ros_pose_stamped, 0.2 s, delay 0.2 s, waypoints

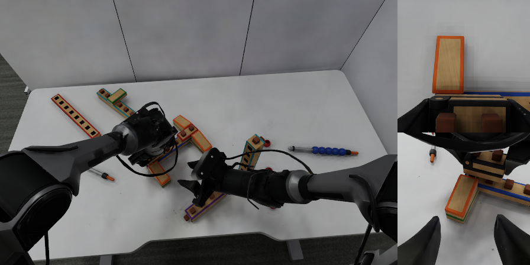R 259 30 103, 42 76 -49, 87 -49 -1, 46. L 350 129 73, 29 20 -94, 61 -79 2, 63. Camera -3 8 704, 54 -2 -84, -5 -100 -1
right_pose: {position: {x: 0.2594, y: 0.0299, z: 0.1034}, orientation: {x: -0.746, y: -0.433, z: -0.434, w: 0.260}}
right_gripper: {position: 0.0461}
left_pose: {position: {x: 0.3503, y: 0.1290, z: 0.0727}, orientation: {x: -0.931, y: -0.320, z: -0.171, w: 0.046}}
left_gripper: {position: 0.0631}

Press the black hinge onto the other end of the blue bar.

right_pose: {position: {x: 0.2595, y: 0.0294, z: 0.1028}, orientation: {x: -0.746, y: -0.433, z: -0.434, w: 0.261}}
right_gripper: {position: 0.0462}
left_pose: {position: {x: 0.3468, y: 0.1326, z: 0.0691}, orientation: {x: -0.933, y: -0.315, z: -0.166, w: 0.053}}
left_gripper: {position: 0.0220}
